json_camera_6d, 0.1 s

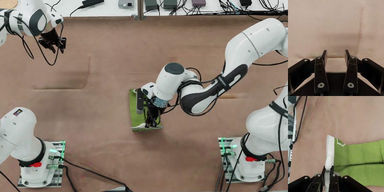R 16 136 1001, -29 67 68, -2 -72 70, 12. L -465 -244 1143, -1 46 89, 100 1 0, 42. Camera 1125, 1 -45 -89
{"right": {"position": [0.016, 0.136, 1.001], "rotation": [-0.956, -0.189, -0.225, -0.022, -0.717, 0.697], "gripper": 0.012}, "left": {"position": [-0.465, -0.244, 1.143], "rotation": [0.003, -0.889, 0.457, 1.000, 0.005, 0.004], "gripper": 0.042}}

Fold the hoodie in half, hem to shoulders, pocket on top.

{"right": {"position": [0.010, 0.080, 0.986], "rotation": [-0.943, -0.235, -0.235, -0.058, -0.579, 0.813], "gripper": 0.000}, "left": {"position": [-0.465, -0.244, 1.143], "rotation": [0.003, -0.889, 0.457, 1.000, 0.005, 0.004], "gripper": 0.042}}
